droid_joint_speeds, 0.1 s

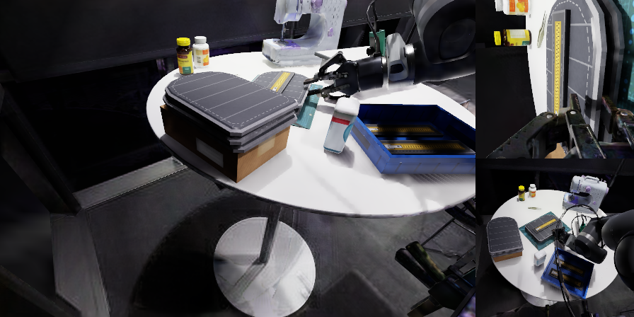R joints -22 33 14 -120 121 137 114, 680 23 45, 75 53 -40, -33 -23 -92, 27. Camera 289 508 273, 64 -44 -63, -54 -84 4

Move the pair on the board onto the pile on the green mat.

[0.07, -0.08, 0.03, 0.04, -0.17, 0.42, 0.23, 0.70]
